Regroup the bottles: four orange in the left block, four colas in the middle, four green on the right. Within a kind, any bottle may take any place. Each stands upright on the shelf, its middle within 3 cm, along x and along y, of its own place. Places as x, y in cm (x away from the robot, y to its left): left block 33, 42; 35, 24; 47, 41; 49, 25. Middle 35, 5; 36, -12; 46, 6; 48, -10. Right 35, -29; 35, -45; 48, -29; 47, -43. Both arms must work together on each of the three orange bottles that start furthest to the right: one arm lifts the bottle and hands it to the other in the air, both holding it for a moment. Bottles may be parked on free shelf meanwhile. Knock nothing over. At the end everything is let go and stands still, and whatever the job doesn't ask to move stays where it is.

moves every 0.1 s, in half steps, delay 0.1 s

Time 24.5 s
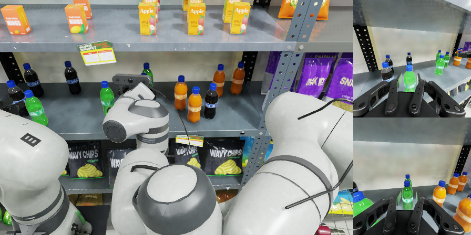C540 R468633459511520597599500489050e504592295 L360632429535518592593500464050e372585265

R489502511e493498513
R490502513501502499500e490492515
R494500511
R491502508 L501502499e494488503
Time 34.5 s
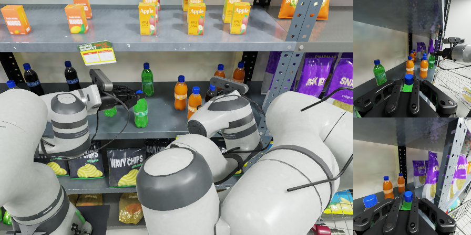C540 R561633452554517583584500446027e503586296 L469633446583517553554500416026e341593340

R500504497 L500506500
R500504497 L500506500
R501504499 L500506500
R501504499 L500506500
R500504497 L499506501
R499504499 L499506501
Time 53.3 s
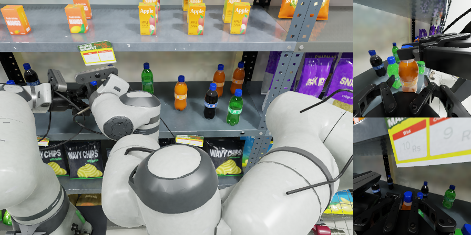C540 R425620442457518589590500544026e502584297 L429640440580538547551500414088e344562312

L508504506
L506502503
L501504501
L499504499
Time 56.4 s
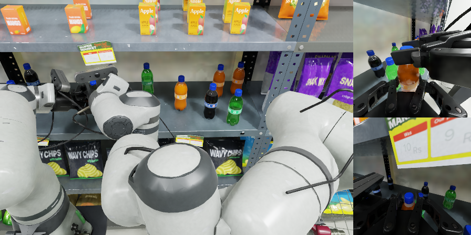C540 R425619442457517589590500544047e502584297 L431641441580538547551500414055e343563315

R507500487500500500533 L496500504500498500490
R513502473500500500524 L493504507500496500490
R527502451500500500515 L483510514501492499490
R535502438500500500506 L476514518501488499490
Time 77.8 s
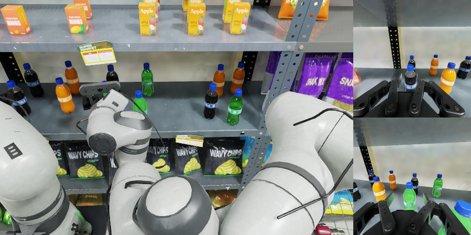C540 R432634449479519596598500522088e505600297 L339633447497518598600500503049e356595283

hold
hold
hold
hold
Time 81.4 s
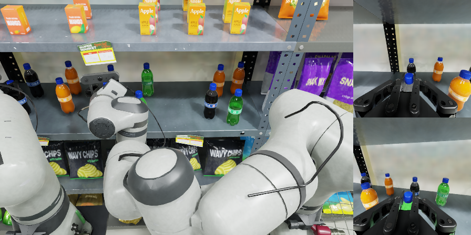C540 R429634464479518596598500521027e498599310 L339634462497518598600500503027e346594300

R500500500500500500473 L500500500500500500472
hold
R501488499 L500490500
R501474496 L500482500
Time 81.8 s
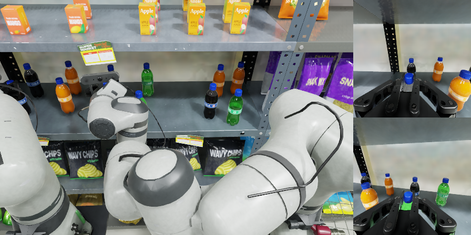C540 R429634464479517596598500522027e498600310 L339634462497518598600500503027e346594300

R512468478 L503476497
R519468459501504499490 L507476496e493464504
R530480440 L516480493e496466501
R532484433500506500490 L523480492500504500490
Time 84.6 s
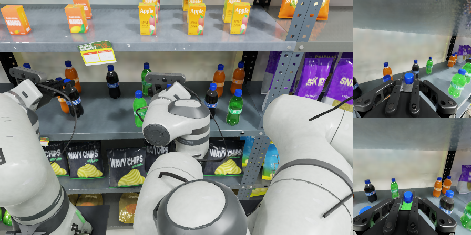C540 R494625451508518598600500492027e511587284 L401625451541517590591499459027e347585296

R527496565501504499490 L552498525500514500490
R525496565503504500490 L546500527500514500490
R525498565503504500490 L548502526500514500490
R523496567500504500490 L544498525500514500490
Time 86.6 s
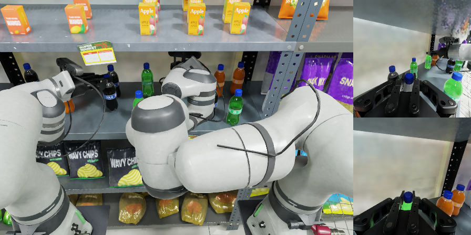C540 R516630503523518596597499477027e493594339 L433630469568517572573500431027e340594330

R500506508 L503506500
R500506508 L503508500
R499506504 L503508500
R500506503 L501508499
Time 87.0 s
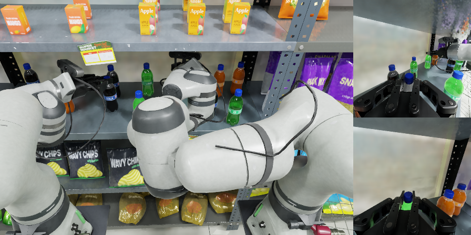C540 R516632504523518596597499477027e493595340 L433632469568517572573500431027e341595330

R500506503 L501506499
R499506501 L501506499
R497504503 L500506500
hold
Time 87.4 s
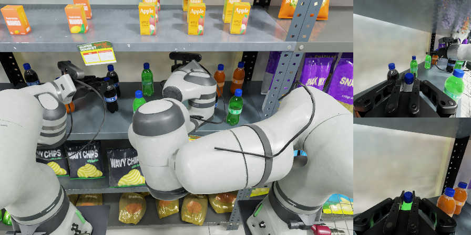C540 R516634504523518596597499477027e493597340 L433634469568517572573500431027e341597330

hold
hold
hold
hold
hold
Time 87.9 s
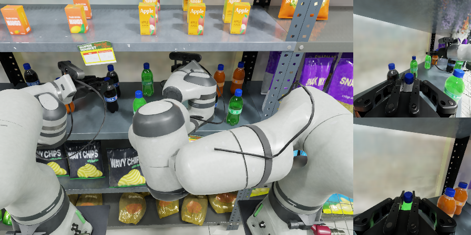C540 R516634505523518596597500477027e493598340 L433634469568516572573500431027e341597330

hold
hold
R500502500500500500523 L500502500497500500523
R500502500500500500523 L500502500497500500523
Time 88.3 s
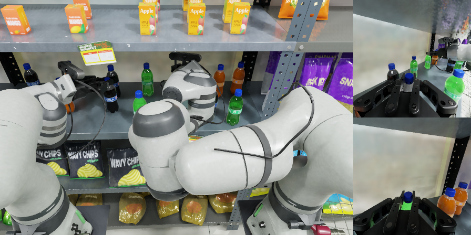C540 R516634505523517596597500477027e493598340 L433634469568516572573500431027e341597330

R500502500500500500523 L501502499499500501523
R500494500500500500515 L501496501500500500515
R500492500501500499506 L503494503501500499506
R501496499 L501494501
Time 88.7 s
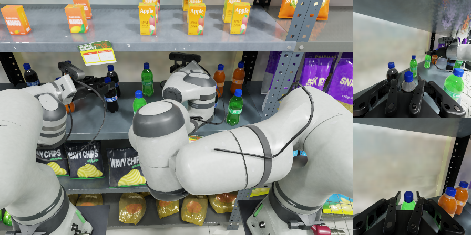C540 R516634505522518596597500477050e493598340 L433634469568518571572500431050e341596330

R500500489 L490496490
R496500482 L479500479
R492500469 L467500463
R493498467 L462500456
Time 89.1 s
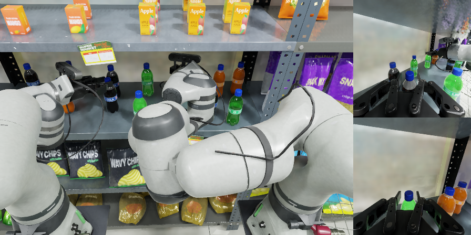C540 R515634503522517596597499477050e493598338 L431634467568517572573499431049e341597326

R493498462 L457498453500498500500
R492500457 L451498453
R492500452 L445500455500494500500
R494500448 L440500458500490500500
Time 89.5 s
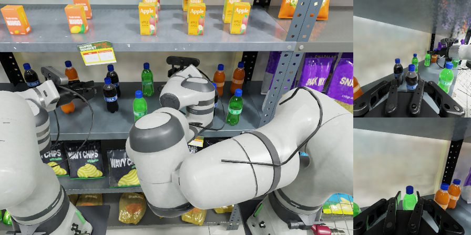C540 R514634495522517596597499478050e494598330 L421634459566517573574499433049e344598309

R495498446 L440500467501486501500e522486431
R496498448 L440500472500486500500e521482441
R499498448499500501500 L435500479500484500500
R501500449 L432496482500484500500
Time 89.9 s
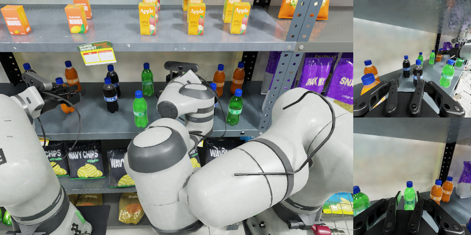C540 R512634485522517596597499478050e495597319 L407634453558517579581499441049e349596295

R503500449 L432498488500482500500
R503500449 L432500494500482500500
R508500448 L433500503500482500500
R509498446 L433500509500482500500
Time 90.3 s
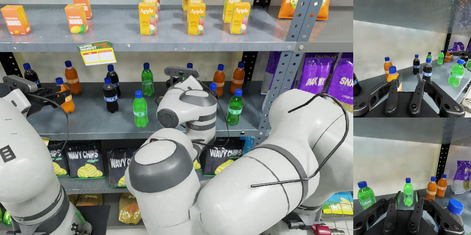C540 R513634475522518596597499478050e498595309 L392634451547517587588500452049e352595288

R512498449 L432500519500482500500
R513500451499502501500 L433498523500482500500
R515500455 L435500530500482500500
R516500459499504501500 L437498533500484500500
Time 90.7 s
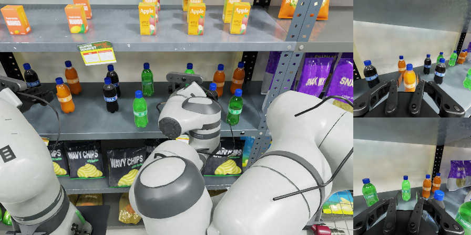C540 R515634465523518596597500477050e502594299 L378634454535517592594500465049e352595289

R517498463500504500500 L440500539500484500500
R520500466500506500500 L439500540500484500500
R520500469 L441500543500484500500
R522500473500504500500 L441500543500484497500
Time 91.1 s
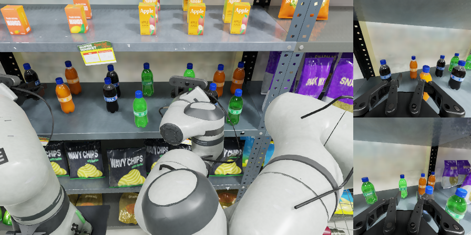C540 R518633458525518595597500475050e506592292 L366634460525518595597500475049e348595295

R521500479 L444500540500486497500
R520500480500504500500 L450500538500488500500
R519502482 L456500535500488500500
R519500485500504500500e514506483 L460500533500488500500
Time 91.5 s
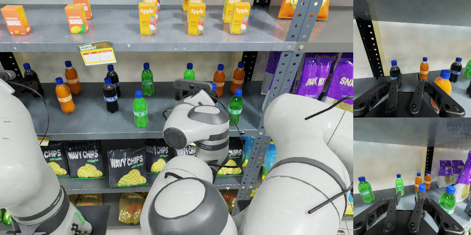C540 R522633454527518595596500472050e509591288 L355634468515518597599500485049e345594304

R519500487e513508485 L467500529500490500500
R517502489500504500500 L467500526500492500500
R513500490 L471500522500494500500
R516498490500504500500 L473500521500494500500
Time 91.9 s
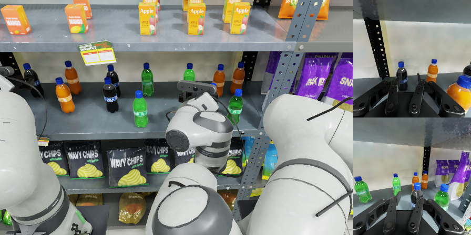C540 R527634451530518594595500470050e511592285 L347634474507517598600500493049e342594312

R513500490 L479500521500494500500
R513502490 L481500518500494500500
R510500493500502500500 L483500517499494499500
R510500493 L484500513
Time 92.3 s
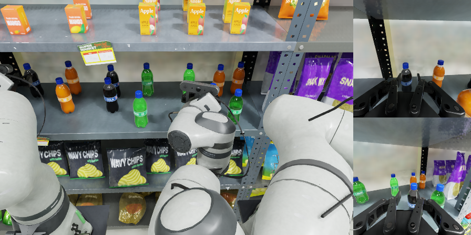C540 R529633450531518593595500468050e512591284 L343634478504518598600500496049e342594316

R504500496 L490500507
R506500494 L490500507500498500500
R509502494500502500500 L490500507
R507502496 L491500508500498500500
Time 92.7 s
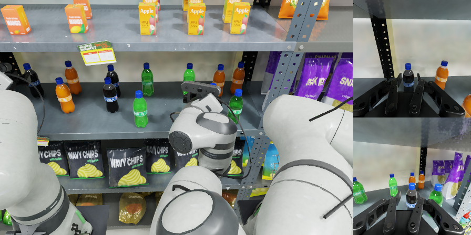C540 R531633449532518593594500467050e513591283 L340634480501518598600500499049e341593318

R506500494 L493500510500496500500e497488520
R507498496 L490500510e495488521
R507500496 L493502507
L494502503
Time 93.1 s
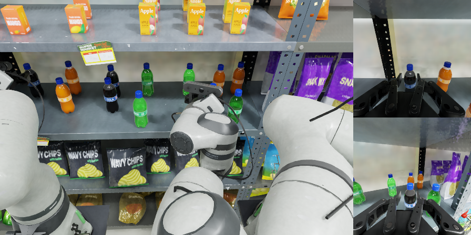C540 R532633448533517593594499466050e514591282 L338634482499518598600500501049e340591321

hold
hold
hold
hold
hold
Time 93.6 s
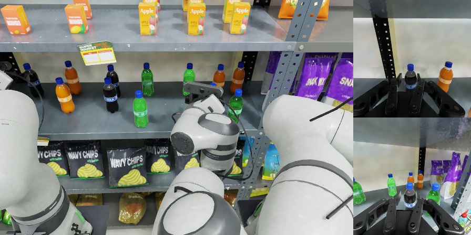C540 R532633448533518593594500467050e514591282 L338634482499518598600500501049e340591321

hold
hold
R504500513 L501500513
R508500526 L501500527
R512500536 L500498540
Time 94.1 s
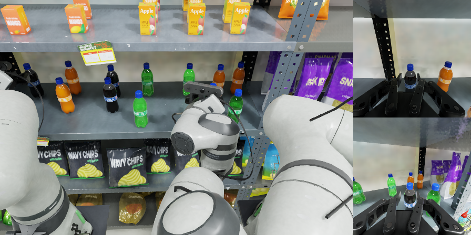C540 R533634449533518593594500467050e513591283 L338634482500518598600500500049e340591322

R509500538 L497498542
R507500533 L495500535
R505500528 L495500530
R507500527 L497500525
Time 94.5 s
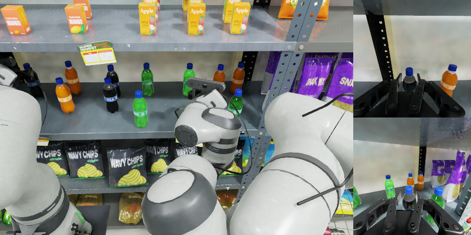C540 R535634455533518593594500467050e507592291 L338634489500518598600500500049e340591328

R505500526 L497498525
R503500517 L497500517
R501500513 L497500514
R501498513 L498500513
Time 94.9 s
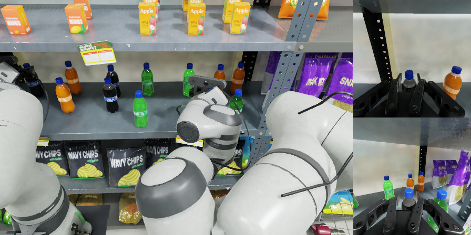C540 R536634459533518593594500467050e503592297 L338634493500518598600500500049e340592333

R503498514 L497498514
R503500517 L497498517e501490524
R504502516 L500500517e500490525
R504500516 L500500517
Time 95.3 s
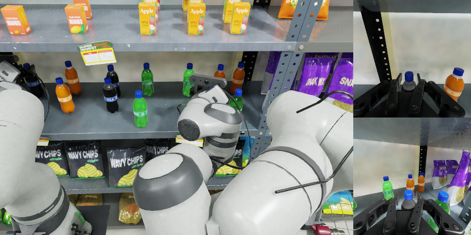C540 R537634461533518593594500467050e502592299 L338634496500518598600500500049e340592335

R503498511 L497500511
R498500507 L499498504
R497500503 L496498501
hold
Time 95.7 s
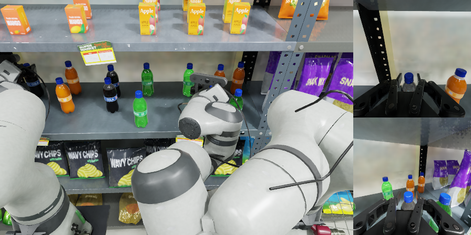C540 R538634463533518593594500467050e501593301 L338634497500518598600500500049e340591337

hold
hold
hold
hold
hold
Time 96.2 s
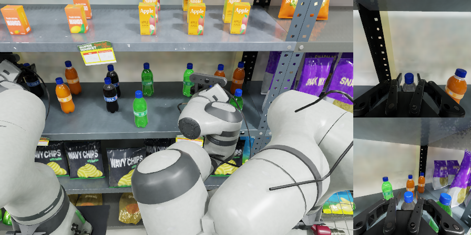C540 R538633463533518593594500467050e501593301 L338634497500518598600500500049e340591337

hold
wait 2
R500500500500502500460 L500500500501500499460
R500500500500502500460 L500500500501500499460
R500500500500500500460 L500500500501500499460
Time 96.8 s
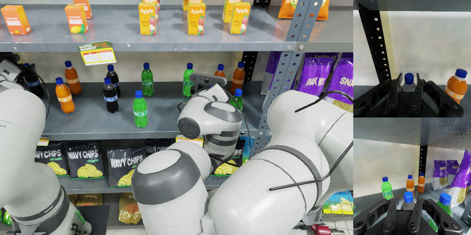C540 R538634463533518593594500466047e501593301 L338634497499518598600500501046e340591337

R500500500500500500463 L501500499500500500463
R503500500500500500473 L501498499500500500472
R501500501500500500474 L501498499500500500472
R501500501500500500474 L501498499500500500472
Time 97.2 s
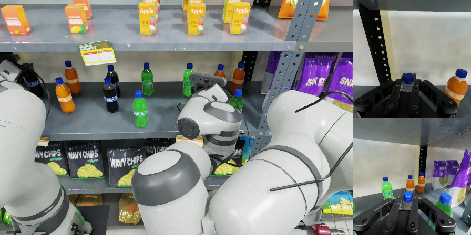C540 R537634463533518593594500466027e501593301 L338634497499518598600499501027e340591337

L501500499
R500490500 L500486497
R499478499 L500472497
R496472499 L503468494e497462500
R493476496 L506476492
R477480491500494500490 L517482472500506500490
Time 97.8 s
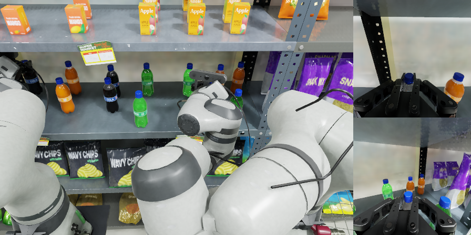C540 R537631463533518593594500466027e501591301 L338630497500518598600499501027e340587337

R465476490501492499490 L527480454500510500490
R452474485500488500490 L533480437501512499490
R448478484500488500490 L533484434501512499490
R445484484500488500490 L543492441501512499490
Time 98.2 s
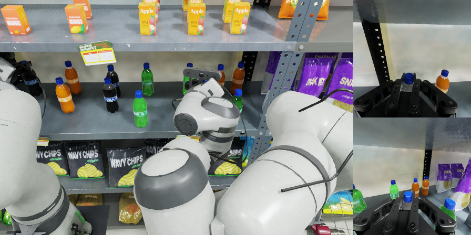C540 R529626461527517595596499473027e502588297 L344626487506518598600499494027e340584326

R445486484500488500490 L542496443501512501490
R442488484500488500490 L542498443501512501490
R444490485500488500490 L540498441501512499490
R444494485500488500490 L542498443501510499490
